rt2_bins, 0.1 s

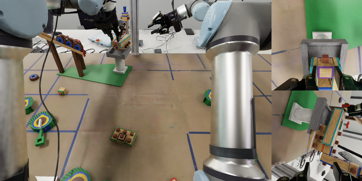R 860 -107 250, 9 87 -49, -17 50 85, 43. L 744 97 241, 28 -8 -96, 27 96 0, 33. Camera -67 -31 587, 74 2 -67, 2 -100 -1

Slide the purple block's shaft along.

0 128 128 128 128 128 128 127 128 128 128 128 129 127 159
